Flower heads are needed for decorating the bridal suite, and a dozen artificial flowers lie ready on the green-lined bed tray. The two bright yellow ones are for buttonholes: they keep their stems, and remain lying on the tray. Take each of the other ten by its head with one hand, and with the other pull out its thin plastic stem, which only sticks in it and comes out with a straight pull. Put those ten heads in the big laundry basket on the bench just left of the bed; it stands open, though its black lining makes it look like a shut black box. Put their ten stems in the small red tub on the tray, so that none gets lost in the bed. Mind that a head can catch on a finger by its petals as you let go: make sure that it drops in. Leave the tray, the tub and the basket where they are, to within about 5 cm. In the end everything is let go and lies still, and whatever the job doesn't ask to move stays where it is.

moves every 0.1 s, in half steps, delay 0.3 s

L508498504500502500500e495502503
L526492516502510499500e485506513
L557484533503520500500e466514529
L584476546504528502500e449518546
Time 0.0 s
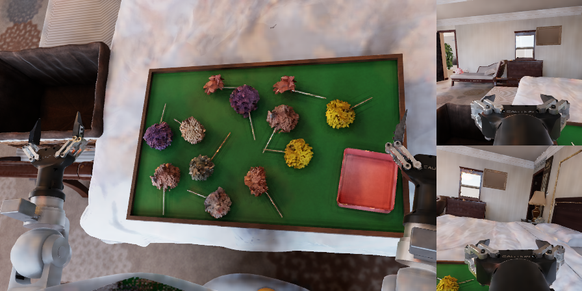C566 R544662313526506596596487475102e507660152 L358666335497505600600499503101e365650171

L610468552504538502500e436522562
L632462552503546505500e425520577
L647458546505550507500e416516593
L658456533504556512500e410508608
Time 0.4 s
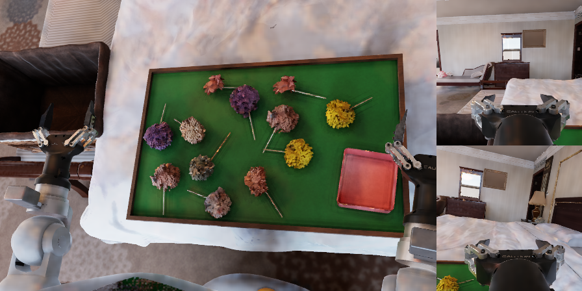C566 R544662313526506596596487475102e507660152 L371662342513503599599499487101e358653178

L659460518503560518500e406494620
L653464502502562520500e406480630
L642478483500562527500e408462636
L620490469497558534500e413442637
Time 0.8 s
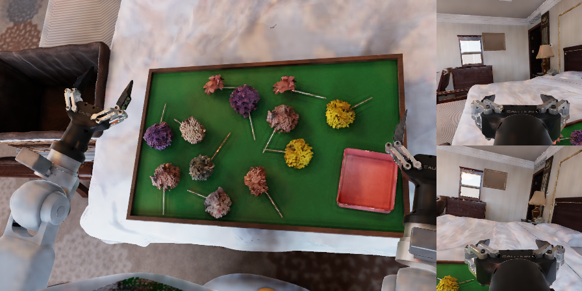C566 R544662313526506596596487475102e507660152 L401654350549503587587506451101e341654197

L594502460495556538500e421422634
L564512455494552543500e429402628
L528522456492544547500e439386614
L497526458490538549500e450372596
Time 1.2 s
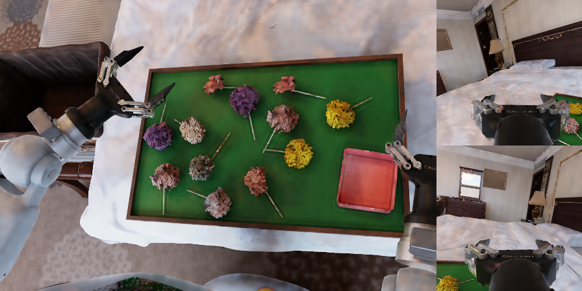C566 R544662313526506596596487475102e507660152 L429650345579518558555519419101e323645223

L467526464490530551500e460362579
L440522471488522552500e472356561
L422512476487516551500e483356542
L408502484489508547500e492362523
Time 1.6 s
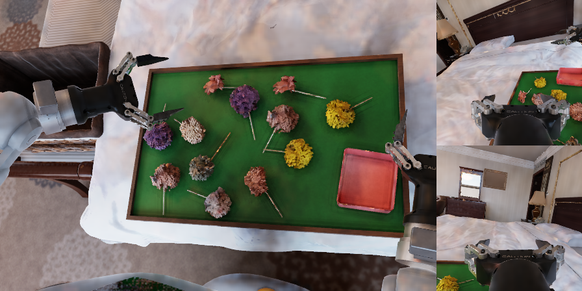C566 R544662313526506596596487475102e507660152 L434655335582549530519525405101e311622245

L403492490490500541500e497364507
L395486491489496540500e504378492
L410480490490494534500e510398490
L421478492494492529500e511414485
